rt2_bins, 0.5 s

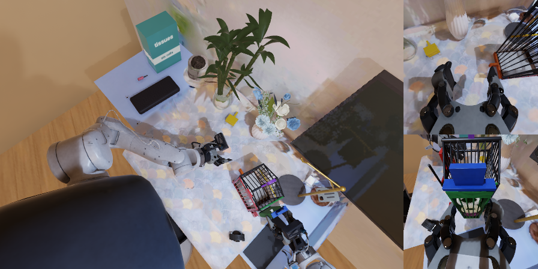R 496 -136 166, -4 94 -34, 100 4 0, 68. L 441 179 130, 87 -5 -50, -5 -100 1, 76. Camera 230 -11 1020, 15 33 -93, 91 -41 0

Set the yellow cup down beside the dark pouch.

0 128 128 128 128 128 128 146 148 162 111 125 135 160 94
